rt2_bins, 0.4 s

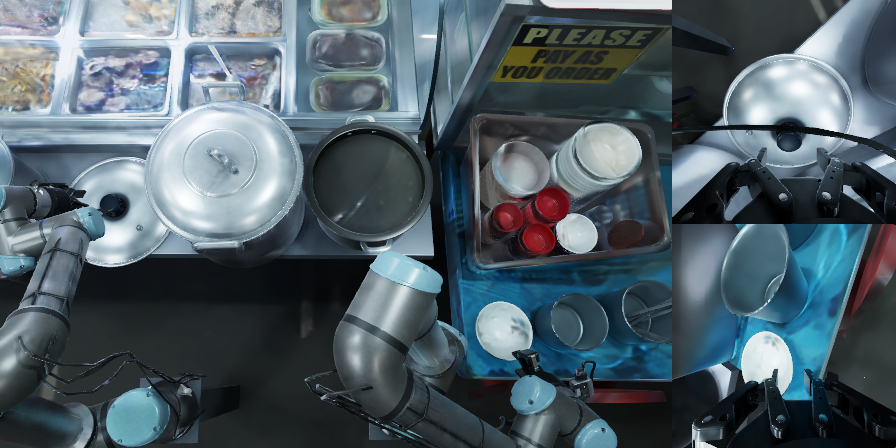R 102 -588 75, 47 7 -88, -85 -23 -48, 45. L 533 512 76, 32 -27 -91, 64 77 0, 80. Camera 81 -122 1308, 30 -1 -95, -2 -100 1

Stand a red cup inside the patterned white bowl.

0 150 130 209 140 149 53 0 128 128 128 128 128 128 22
